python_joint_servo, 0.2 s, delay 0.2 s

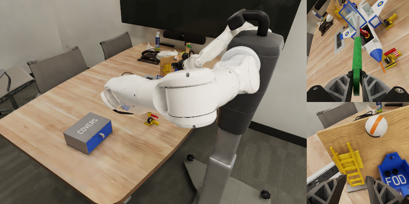R joints -1 -22 -36 -118 106 -45 -70, 463 -369 156, 76 -48 -44, -62 -73 -28, 31. L joints 114 15 -94 -108 -31 -33 -32, 397 200 252, 27 -77 -57, -75 20 -63, 7. Camera -65 823 744, 42 -71 -56, -86 -51 0
right.servo_j([-0.015, -0.382, -0.632, -2.065, 1.847, -0.789, -1.219])
right.gripper.move(0.031)
left.servo_j([1.986, 0.270, -1.649, -1.881, -0.533, -0.572, -0.551])
left.gripper.move(0.007)

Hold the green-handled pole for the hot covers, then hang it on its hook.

right.servo_j([-0.019, -0.435, -0.506, -2.064, 1.945, -0.800, -1.220])
left.servo_j([1.941, 0.237, -1.658, -1.936, -0.381, -0.520, -0.456])
left.gripper.move(0.000)
